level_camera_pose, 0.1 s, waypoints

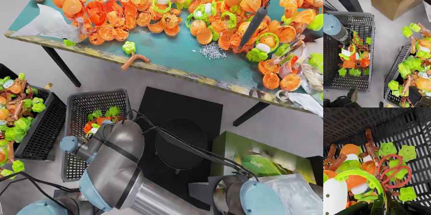R -409 1103 215, -1 98 19, -18 19 -97, 8. L -648 591 277, 2 100 6, -98 4 -21, 87. Camera 1490, 3 92 40, 100 -3 0
R398776304499598519482519403008 L338648319502600506402504479087

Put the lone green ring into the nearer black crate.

R397790303499598519482519403000 L338648319502600506402503479087
